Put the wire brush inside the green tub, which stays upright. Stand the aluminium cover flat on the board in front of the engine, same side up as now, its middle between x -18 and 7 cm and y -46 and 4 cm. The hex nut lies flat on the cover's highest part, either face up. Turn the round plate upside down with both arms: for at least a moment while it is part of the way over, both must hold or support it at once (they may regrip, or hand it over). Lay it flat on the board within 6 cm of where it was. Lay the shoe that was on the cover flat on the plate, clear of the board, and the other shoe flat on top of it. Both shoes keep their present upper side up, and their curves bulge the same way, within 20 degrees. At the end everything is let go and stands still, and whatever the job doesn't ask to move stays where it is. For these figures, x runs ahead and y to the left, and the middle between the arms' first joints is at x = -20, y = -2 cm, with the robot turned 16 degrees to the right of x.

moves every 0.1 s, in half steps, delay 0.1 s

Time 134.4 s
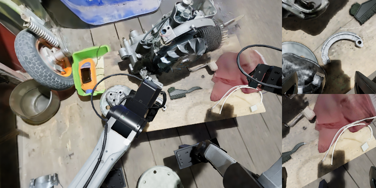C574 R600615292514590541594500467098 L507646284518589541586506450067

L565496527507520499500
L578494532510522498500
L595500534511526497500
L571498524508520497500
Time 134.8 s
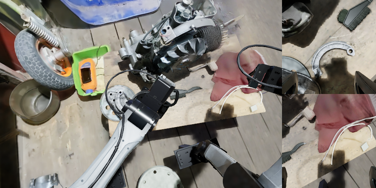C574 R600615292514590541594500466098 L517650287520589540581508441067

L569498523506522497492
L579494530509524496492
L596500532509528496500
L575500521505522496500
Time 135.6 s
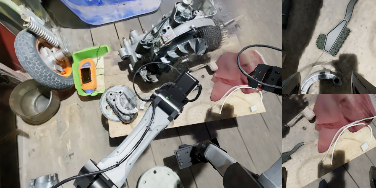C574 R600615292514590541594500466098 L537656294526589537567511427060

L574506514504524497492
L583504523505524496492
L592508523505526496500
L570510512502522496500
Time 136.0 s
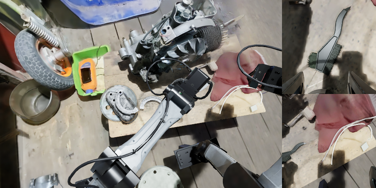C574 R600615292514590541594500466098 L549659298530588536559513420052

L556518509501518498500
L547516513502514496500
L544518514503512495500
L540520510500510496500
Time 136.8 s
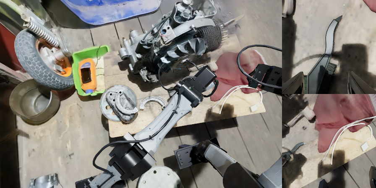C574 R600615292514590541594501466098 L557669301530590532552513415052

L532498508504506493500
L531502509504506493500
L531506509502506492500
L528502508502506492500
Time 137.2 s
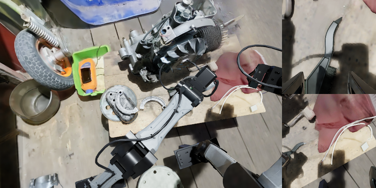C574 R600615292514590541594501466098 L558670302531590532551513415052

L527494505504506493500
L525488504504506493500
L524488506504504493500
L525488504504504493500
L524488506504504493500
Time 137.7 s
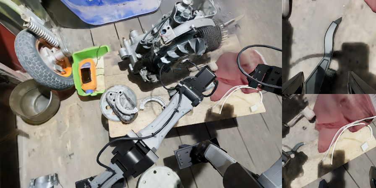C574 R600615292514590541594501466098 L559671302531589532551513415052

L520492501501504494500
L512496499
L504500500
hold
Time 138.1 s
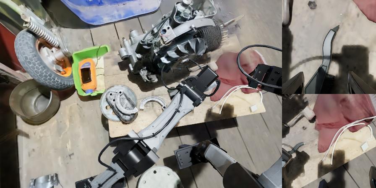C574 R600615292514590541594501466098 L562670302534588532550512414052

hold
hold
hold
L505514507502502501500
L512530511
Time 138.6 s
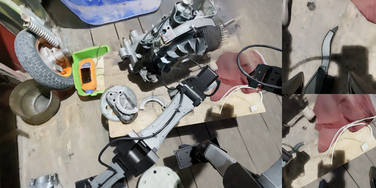C574 R600615292514590541594501466098 L562670303535588532550512414052

L515544515499504502500
L515548515499504502500
L513542514
L511534513
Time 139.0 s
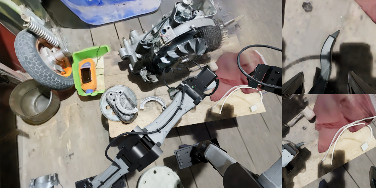C574 R600615292514590541594501466098 L565677305535588532548512413052

L511526513
L511524513
L510522512
L508520511
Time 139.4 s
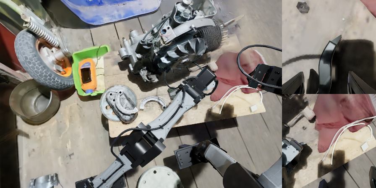C574 R600615292514590541594501466098 L567683307535588532548512413052

L507516508
L505512507
L502508505
L499504502
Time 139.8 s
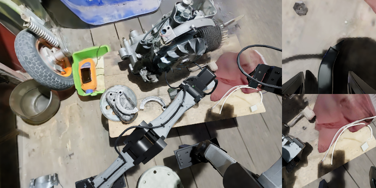C574 R600615292514590541594501466098 L569685308535588532547513413052

hold
hold
L497500501499500502494
L497500501499500502494
L496502500499500502488
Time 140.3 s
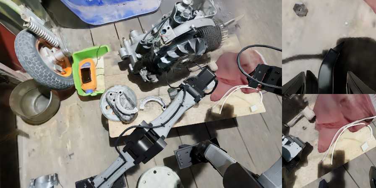C574 R600615292514590541594500466098 L569685309536588532547513413048

L495504497499500502488
L495504497497500501488
L493506496497500501488
L495504497499500502488
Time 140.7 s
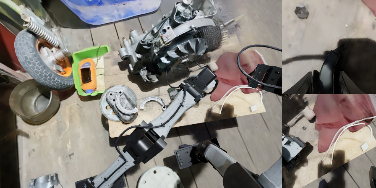C574 R600615292514590541594500466098 L569685309536587532547513413030

L496506495499500502488
L495506497499500502488
L495504497499500502490
L495504497499498502490
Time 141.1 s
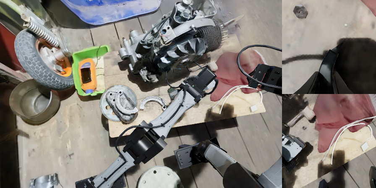C574 R600615292514590541594500466098 L569685309536588532547513413018

L495504497499498502494
L495504497497498501494
L496492498497498501494
L498478499499498502504
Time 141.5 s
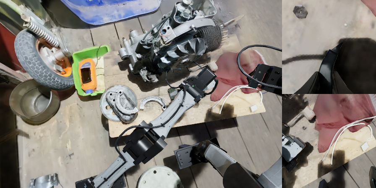C574 R600615292514590541594500466098 L569685309536587532547513412018

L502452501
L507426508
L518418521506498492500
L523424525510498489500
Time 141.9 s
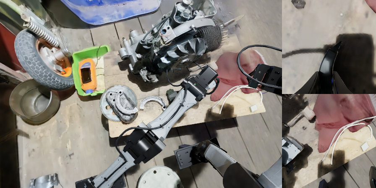C574 R600615292514590541594500466098 L567680306532590528546511412014

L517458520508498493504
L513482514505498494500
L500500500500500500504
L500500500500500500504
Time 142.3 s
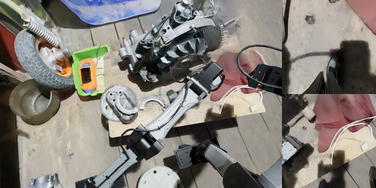C574 R600615292514590541594500466098 L568674308534589530546512412005

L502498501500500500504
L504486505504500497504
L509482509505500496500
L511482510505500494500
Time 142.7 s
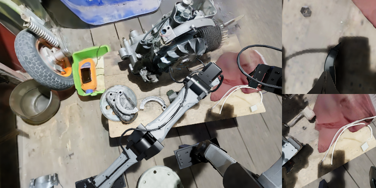C574 R600615292514590541594500466098 L567676307531591528546511412000

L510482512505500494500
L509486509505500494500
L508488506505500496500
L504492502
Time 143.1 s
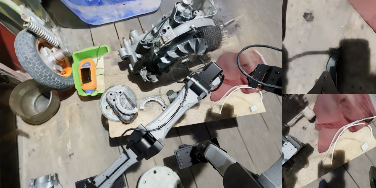C574 R600615292514590541594500466098 L568675308533590529546511412000

L498494499
L498494499
L494494495501498498500
L489492490501496498500
L481482484502494496539
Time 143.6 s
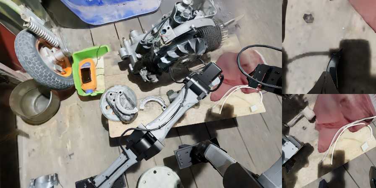C574 R600615292514590541594500466098 L568678308533590529546512412000

L482462486506492492539
L484452487508490493520
L484456487507490495500
L487466491506492497500
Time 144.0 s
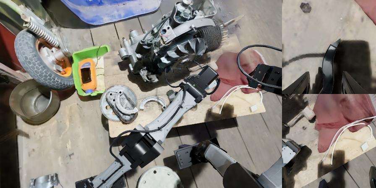C574 R600615292514590541594500466098 L566677305534589530549511413039

L486474488506492497511
L487474486506492497511
L489472487506492497506
L495468493506494497500
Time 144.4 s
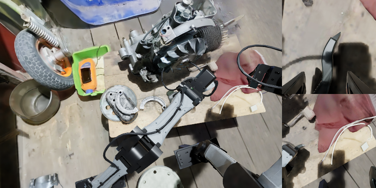C574 R600615292514590541594500466098 L563677304534588532552511415049

L499468497506496497500
L500472500505498498500
L500474500505498498500
L500472500505498498500
L501474498
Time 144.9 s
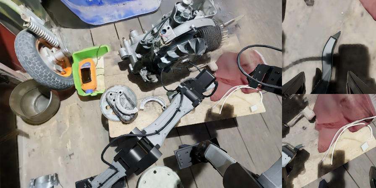C574 R600615292514590541594500466098 L563676303534588533553511416050

L501482498
L498494499
L498506499
L497508501
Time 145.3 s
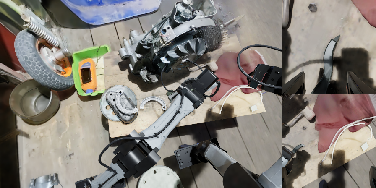C574 R600615292514590541594500466098 L563672303535587535553512416050

L499506502
L500506500
L500506500
L500506500
L500506500
L500506500
L500506500
L499516502
L499526502499500502500
L499536502495500504500
L499542502495500506500
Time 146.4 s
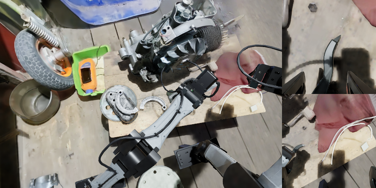C574 R600615292514590541594500466098 L563673303535586536553513416050

L503550506495500504500
L507558508495500504500
L510558512
L511552513
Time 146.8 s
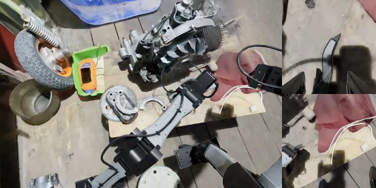C574 R600615292514590541594500466098 L564677303534587535553512416050

L512540515
L514528516
L516522517
L518522518
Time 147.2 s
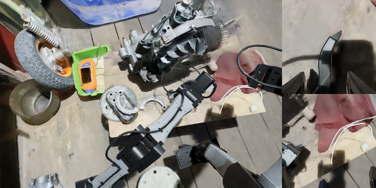C574 R600615292514590541594500466098 L564683304533588533553512416050

L516526517
L513526514
L510522512
L508516511
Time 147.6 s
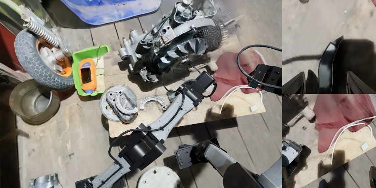C574 R600615292514590541594500466098 L565684305533588534553512416050

L509512509
L507512508
L507512508
L503514506
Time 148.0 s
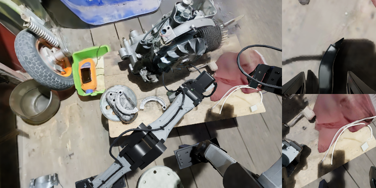C574 R600615292514590541594500466098 L566685306534588534553512416050

L503510504
L501504503
hold
hold
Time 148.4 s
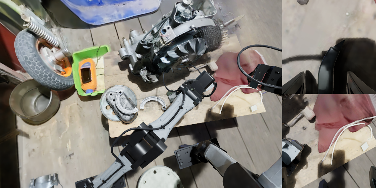C574 R600615292514590541594500466098 L566686306534588534553512416050

hold
L500502500499500502490
L500504500499500502490
L498504499499500502460
L496502498499500502460
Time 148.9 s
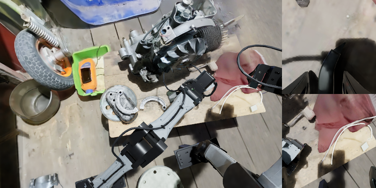C574 R600615292514590541594500466098 L567686307534588534553512416030

L496502498499500502482
L497502496499500502484
L497502496499500502484
L496502498499500502484
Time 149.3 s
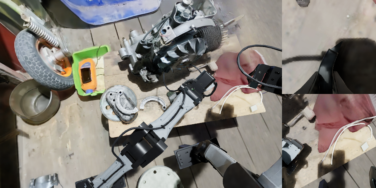C574 R600615292514590541594500466098 L567686307534588534553512416017

L498488499
L498476499
L504452505
L510432512
L513430514505500494490
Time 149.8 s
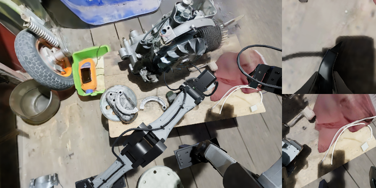C574 R600615292514590541594500466098 L566683306531590531553511416017

L511438513505500494490
L507466508
L506486505
L505498503
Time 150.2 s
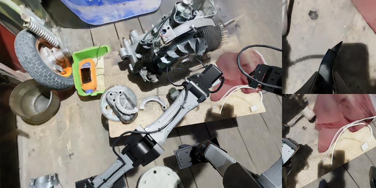C574 R600615292514590541594500466098 L567674307533588533553512416017

L504498502
L505494503
L505492503
L504494502
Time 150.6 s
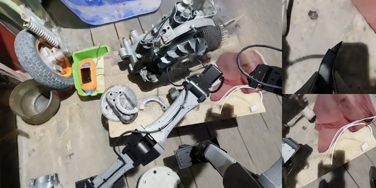C574 R600615292514590541594500466098 L567674307533588533553512416017

hold
hold
L489494494501498498490
L479488489501494498490
L451476472497486496490
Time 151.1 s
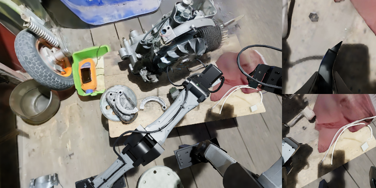C574 R600615292514590541594500466098 L567676307533589533553512416017

L435440469503480490490
L434412475507478486490
L428406478507474486490
L421424475505472487490
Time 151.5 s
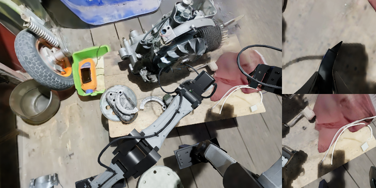C574 R600615292514590541594500466098 L559674301532589534559509420017

L413442468501472489490
L432454476502476492490
L432452478502476492490
L428450474503476490490
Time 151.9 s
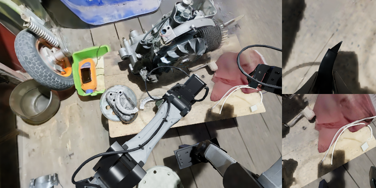C574 R600615292514590541594500466098 L548668296531588537568506427017

L416446467503472490490
L432448478506476489490
L432448478506476489490
L424456472503476490490
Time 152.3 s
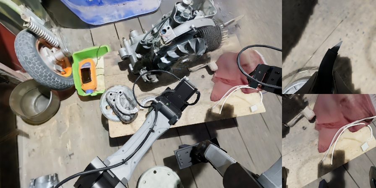C574 R600615292514590541594500466098 L538663292530587540576504435017

L413456464503474490490
L432458474505478491490
L430462479505476491490
L418470480502474492490
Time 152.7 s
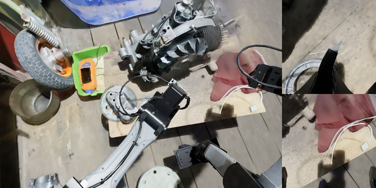C574 R600615292514590541594500466098 L528657287529585543582501443017

L404472477500470491490
L424472481502476492490
L424480490501476494490
L415494499498474495490
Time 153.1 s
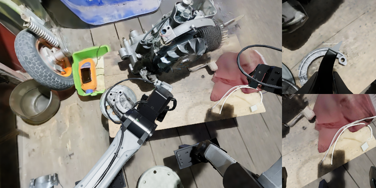C574 R600615292514590541594500466098 L517653286528584547588497453017

L400500502497470494490
L423498496499478493490
L431500502499482493490
L430508513500482491490
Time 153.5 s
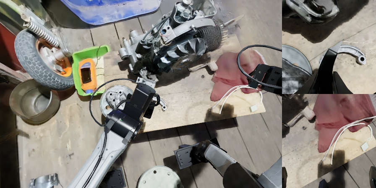C574 R600615292514590541594500466098 L504653288522584550594495467017

L420512524498478490490
L441508514500484491490
L446508517500486491490
L442514520498486490490
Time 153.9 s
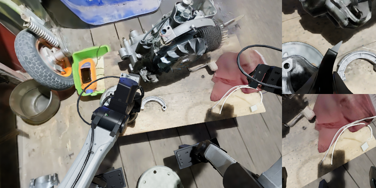C574 R600615292514590541594500466098 L492654294518583553597492478017

L427520527498482490490
L446524517497488492490
L449530516495488493490
L446530521495488493490
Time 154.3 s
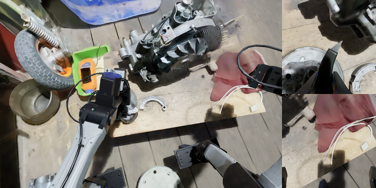C574 R600615292514590541594500466098 L481654300516582555599488489017

L432532530496484491490
L450520523497488492490
L452512527500488491490
L448504536503486490490
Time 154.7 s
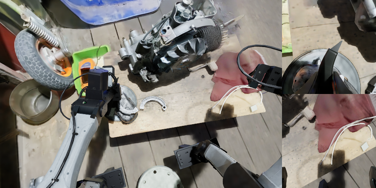C574 R600615292514590541594500466098 L471659303512583554599486499017

L435502547504482488490
L449498537505486491490
L452498536505486491490
L447498540506484489490
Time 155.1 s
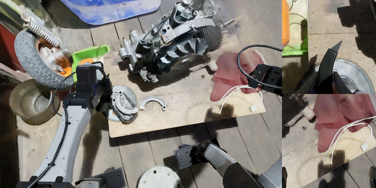C574 R600615292514590541594500466098 L461662309509584554598483509017

L434500549506480489490
L449500537505484491490
L449498537505486491490
L445498541506484489490
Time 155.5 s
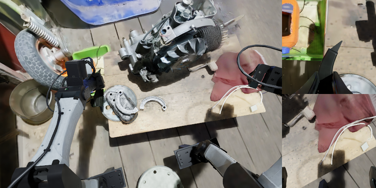C574 R600615292514590541594500466098 L451665315506584554596480519017

L430500547504480488490
L448502534503484490490
L450502535503484490490
L447502538503482490490
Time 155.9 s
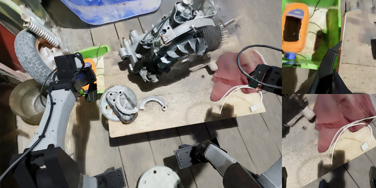C574 R600615292514590541594500466098 L440666322503583555593477529017

L432504544504478488490
L447506529501482489490
L453514530501484489490
L453518539501484489490
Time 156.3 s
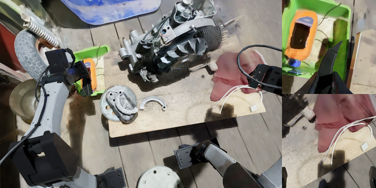C574 R600615292514590541594500466098 L430668328500583556589474538017

L444526547501480489490
L457522531500484491490
L473534531500488491490
L484542539501490494490
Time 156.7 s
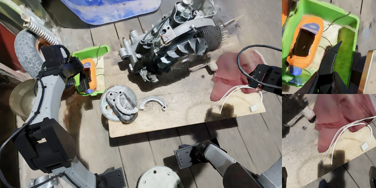C574 R600615292514590541594500466098 L423673335498583556584471546017

L486556549501488494490
L489544535500490496490
L500544534502494496490
L511544540505496498490
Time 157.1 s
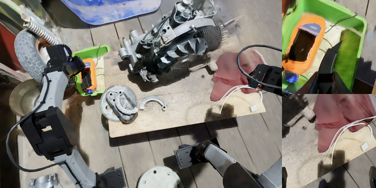C574 R600615292514590541594500466098 L421683341499584554581469550017

L517556545504496500490
L522550532
L525554531
L521550538
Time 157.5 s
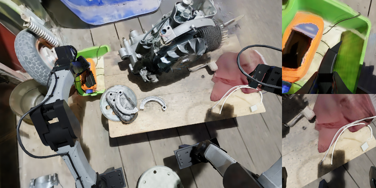C574 R600615292514590541594500466098 L423693346499584554580468551017

L520556544505498503490
L518548530
L519554528
L520554535
